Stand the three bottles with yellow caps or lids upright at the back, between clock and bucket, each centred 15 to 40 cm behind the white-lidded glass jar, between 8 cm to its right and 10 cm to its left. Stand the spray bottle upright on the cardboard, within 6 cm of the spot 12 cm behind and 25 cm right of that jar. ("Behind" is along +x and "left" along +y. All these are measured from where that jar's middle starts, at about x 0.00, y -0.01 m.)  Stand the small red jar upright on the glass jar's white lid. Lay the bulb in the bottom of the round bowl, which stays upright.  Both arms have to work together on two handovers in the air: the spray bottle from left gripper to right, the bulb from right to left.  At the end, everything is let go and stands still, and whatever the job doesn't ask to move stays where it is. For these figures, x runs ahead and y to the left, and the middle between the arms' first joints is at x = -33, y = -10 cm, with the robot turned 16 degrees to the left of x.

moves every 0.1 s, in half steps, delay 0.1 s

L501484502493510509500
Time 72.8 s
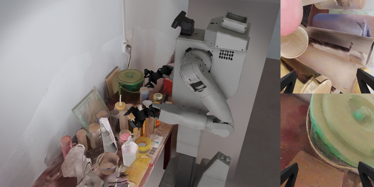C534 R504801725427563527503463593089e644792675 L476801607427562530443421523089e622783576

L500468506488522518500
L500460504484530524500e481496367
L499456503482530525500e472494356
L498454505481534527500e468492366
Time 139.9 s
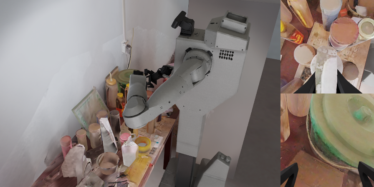C534 R504801725427563527503463593089e644792675 L496766641508584554599498489024e493712503

L488414503503514503490
L487426501501512504490
L488438503501512504490
L489444504501510504490
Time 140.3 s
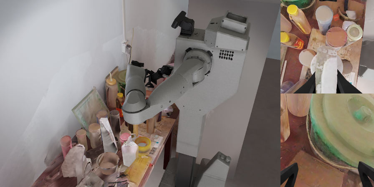C534 R504801725427563527503463593089e644792675 L496751641514583553598498478024e492705503

L489466504e491472506
L493486503e496480501
L494492502
L497490503
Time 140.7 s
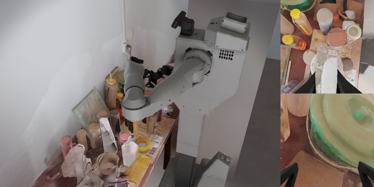C534 R504801725427563527503463593089e644792675 L494746641514584553597499475024e491702504

L499494503
L499496503
hold
hold
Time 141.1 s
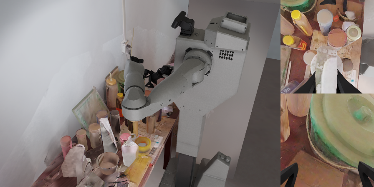C534 R504801725427563527503463593089e644792674 L494745641514583553597500475024e490701504

hold
R506492498501500504500 L499480503500506500490
R510486494501500508500 L498462505500510500490
R517480489500500511500 L493440516501516502490
R523476487500500511500e519486439 L489430522501520504490
R516484491501500508500e506492446 L492452518501514504490
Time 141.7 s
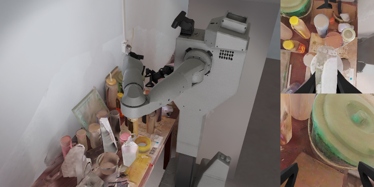C534 R507797723423557527504462592089e647791669 L494735643522583551594497465024e488697507

R516482487497502510500 L492458529501516504490e468462534
R520476486499500513500 L497458540498522501490e458454551
R518476491500500511500 L494452539499522503490e459454553
R525474488498500512500 L491460559503522507490
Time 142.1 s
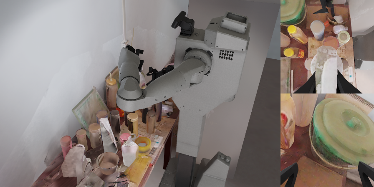C534 R509793721419552527507463593089e650788661 L494729647527583549590496456024e483693512

R527460483497500519500 L497486564500522504490
R532446478496500523500 L503508566498522501490
R533452476494498522500e555466480 L509516572498522501490
R528452478490498519500e551470497 L514518568500520500490
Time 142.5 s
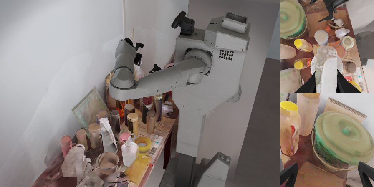C534 R514784717412541525511467594089e656784655 L493726659531583545582500443024e474688526

R526450479490496517500 L514522568500520500490
R521448477487494516500 L518524566498522501490
R519446471484494515500e527480491 L520524565497522499490
R516452470484494513500e529482501 L524522566500522500490
